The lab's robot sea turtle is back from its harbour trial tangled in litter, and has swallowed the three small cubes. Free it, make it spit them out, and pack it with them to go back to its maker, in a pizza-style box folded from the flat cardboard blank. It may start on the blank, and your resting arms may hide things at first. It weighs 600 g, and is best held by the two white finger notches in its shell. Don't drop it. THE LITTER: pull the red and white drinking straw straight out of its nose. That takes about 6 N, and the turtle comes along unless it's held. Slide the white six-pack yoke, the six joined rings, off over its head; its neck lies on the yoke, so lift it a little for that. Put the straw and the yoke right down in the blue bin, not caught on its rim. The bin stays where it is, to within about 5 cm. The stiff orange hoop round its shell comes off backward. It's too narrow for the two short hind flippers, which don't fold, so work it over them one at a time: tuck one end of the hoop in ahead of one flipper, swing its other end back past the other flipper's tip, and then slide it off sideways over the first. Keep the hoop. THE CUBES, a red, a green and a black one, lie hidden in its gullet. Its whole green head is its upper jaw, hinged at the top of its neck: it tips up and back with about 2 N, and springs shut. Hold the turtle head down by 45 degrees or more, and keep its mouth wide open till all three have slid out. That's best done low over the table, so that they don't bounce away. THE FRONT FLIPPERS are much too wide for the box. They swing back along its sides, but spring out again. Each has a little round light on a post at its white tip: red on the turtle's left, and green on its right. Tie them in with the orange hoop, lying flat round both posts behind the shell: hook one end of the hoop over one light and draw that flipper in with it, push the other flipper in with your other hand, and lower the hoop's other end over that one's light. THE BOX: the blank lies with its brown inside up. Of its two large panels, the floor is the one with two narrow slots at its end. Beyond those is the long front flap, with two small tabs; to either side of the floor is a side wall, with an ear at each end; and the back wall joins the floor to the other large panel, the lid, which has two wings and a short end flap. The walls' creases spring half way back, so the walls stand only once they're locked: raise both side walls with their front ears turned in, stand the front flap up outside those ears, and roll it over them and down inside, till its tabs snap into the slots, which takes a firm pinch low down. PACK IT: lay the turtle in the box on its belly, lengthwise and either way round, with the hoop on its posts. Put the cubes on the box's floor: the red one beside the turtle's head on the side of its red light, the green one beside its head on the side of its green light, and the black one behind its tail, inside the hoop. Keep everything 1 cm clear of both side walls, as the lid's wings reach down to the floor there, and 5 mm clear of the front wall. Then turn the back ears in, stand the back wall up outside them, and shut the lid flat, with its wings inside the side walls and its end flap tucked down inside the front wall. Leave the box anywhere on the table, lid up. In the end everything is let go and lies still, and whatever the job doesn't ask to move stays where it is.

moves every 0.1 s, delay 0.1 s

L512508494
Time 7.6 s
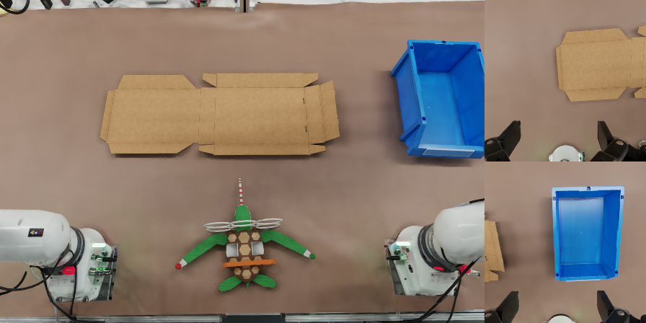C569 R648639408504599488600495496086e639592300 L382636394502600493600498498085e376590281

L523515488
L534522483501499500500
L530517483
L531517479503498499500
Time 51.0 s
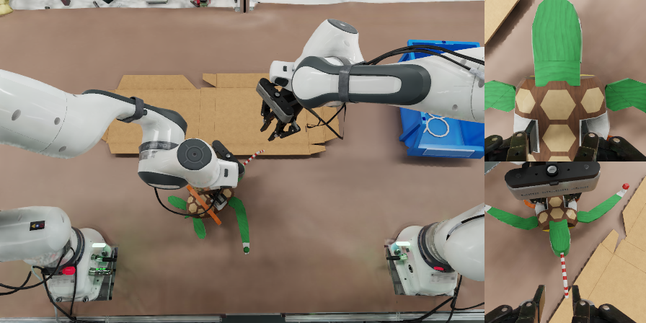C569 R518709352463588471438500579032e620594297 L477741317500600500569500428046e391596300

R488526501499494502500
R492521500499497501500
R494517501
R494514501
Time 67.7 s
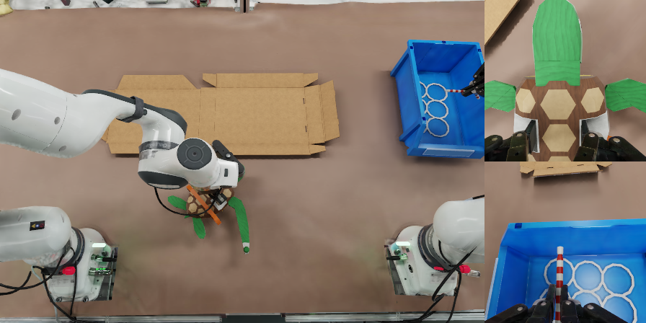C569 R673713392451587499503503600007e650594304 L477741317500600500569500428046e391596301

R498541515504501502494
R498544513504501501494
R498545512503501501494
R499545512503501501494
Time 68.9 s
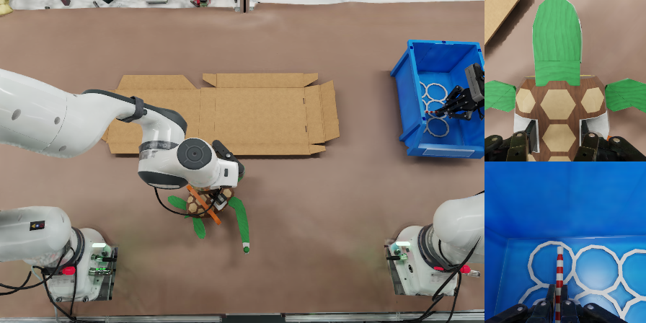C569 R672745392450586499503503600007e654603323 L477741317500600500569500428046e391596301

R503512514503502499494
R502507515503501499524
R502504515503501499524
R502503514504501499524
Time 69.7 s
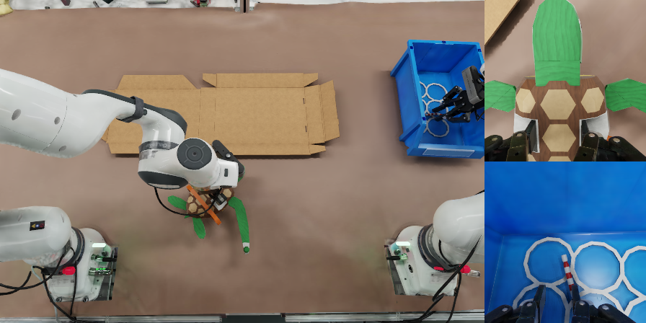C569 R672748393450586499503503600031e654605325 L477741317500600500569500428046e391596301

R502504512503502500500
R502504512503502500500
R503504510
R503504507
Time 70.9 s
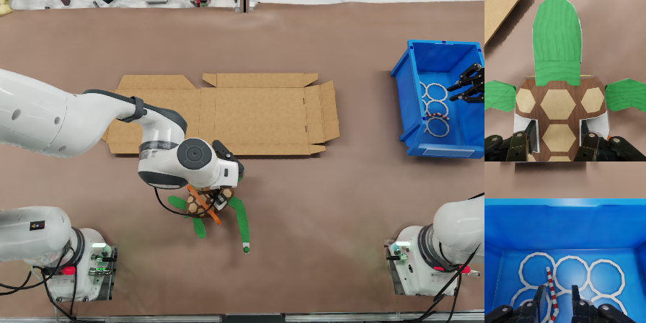C569 R673724400449586505504496600031e651598314 L477741317500600500569500428046e391596301

R496467484496500499500
R498483484495500499500
R499494484495500498500
R499498484494500498500
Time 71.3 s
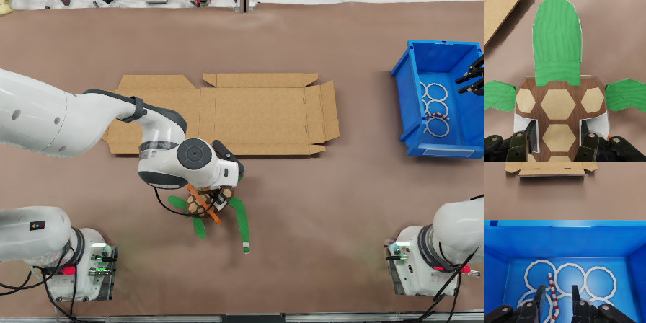C569 R673714399449586506504495600031e650595308 L477741317500600500569500428046e391596301

R499498485495500498500
R499497485495500498500
R499497485495500498500
R499497485495500498500
R499497485495500498500
R500497485495500499500
R499496488496500499500
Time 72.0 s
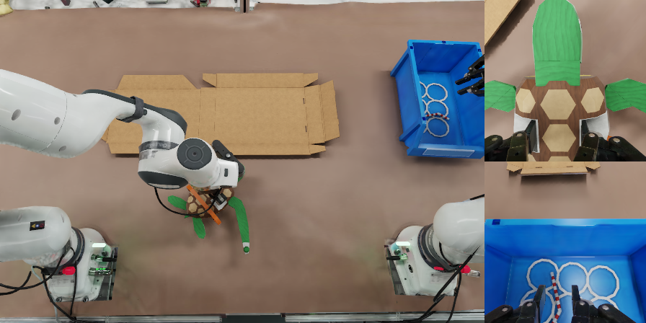C569 R673715398450586504504498600031e650595308 L477741317500600500569500428046e391596300

R498495491
R499495493
R498495493
R498495493
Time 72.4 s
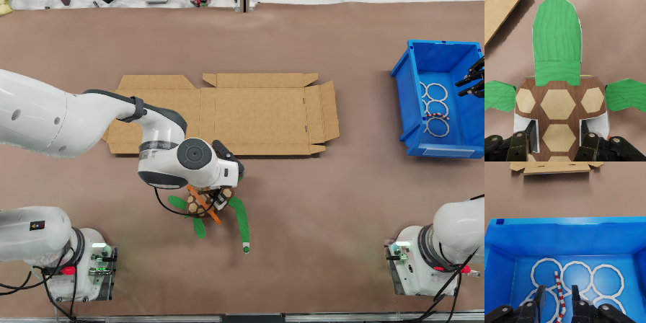C569 R673715397450586503504499600031e650595308 L477741317500600500569500428046e391596300

R498495493
R498495493
R498495493
R498495495
R498496496
R499498498
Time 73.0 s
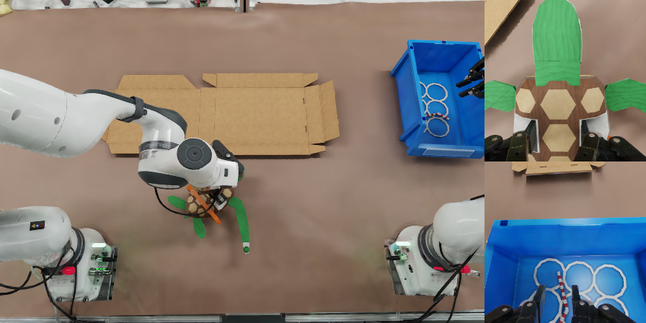C569 R673714396450587502504500600031e650595307 L477741317500600500569500428046e391596300

hold
hold
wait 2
R495479499500499499500
R490456498500497498500
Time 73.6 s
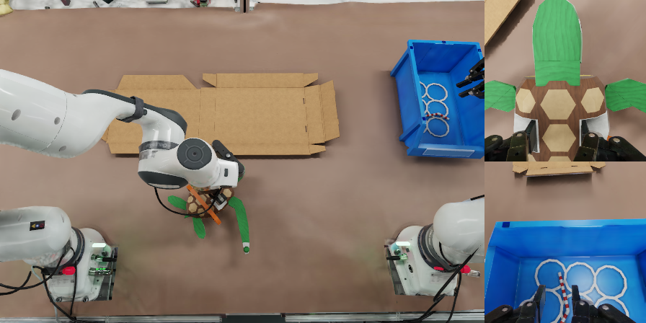C569 R672713395450587501504500600031e649594304 L477741317500600500569500428046e391596300

R477451496501492496500
R467453495503488495500
R461465493503487494500
R457482490503485493500
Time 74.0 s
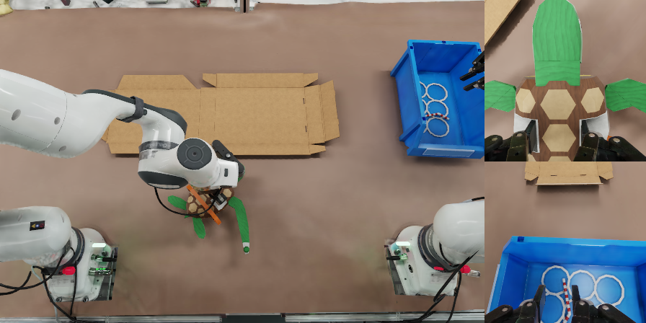C569 R667701394454589498496500600031e647592297 L477741317500600500569500428046e391596300

R454494487502484493500
R457501488502485493500
R458503489503485492500
R458503490504485492500
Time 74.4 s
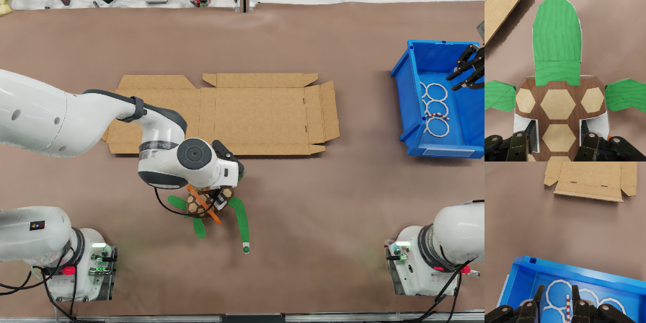C569 R653697389461592492479500598031e644590289 L477741317500600500569500428046e391596300

R459502491504485492500
R458501491505485492500
R457501491505485493500
R456501490505485493500
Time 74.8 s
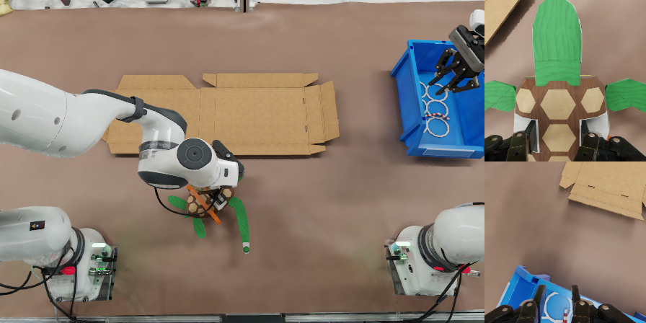C569 R640698386470595488463500593031e642589283 L477741317500600500569500428046e391596300

R469501493504490495500
R469501493505490495500
R467501493505489495500
R460501492505487495500
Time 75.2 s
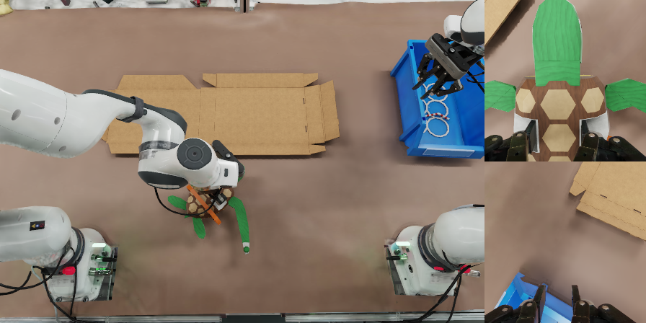C569 R629698382477596487452501587031e640589278 L477741317500600500569500428046e391596300

R467500494504490496500
R466500493505490496500
R465500493506490496500
R459501491506489496500
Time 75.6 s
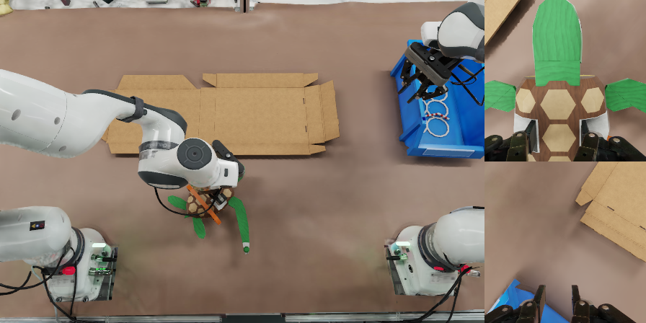C569 R617698379484598487441501580031e639589274 L477741317500600500569500428046e391596300

R467500493505491497500
R466500492505491497500
R464500493505490497500
R459500491506489497500
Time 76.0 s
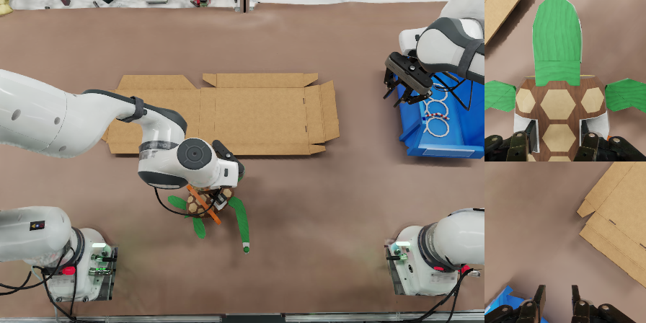C569 R607698375488599489434501575031e638589272 L477741317500600500569500428046e391596300

R467500494505492497500
R465500493505491497500
R464500493505490497500
R458500491506489497500
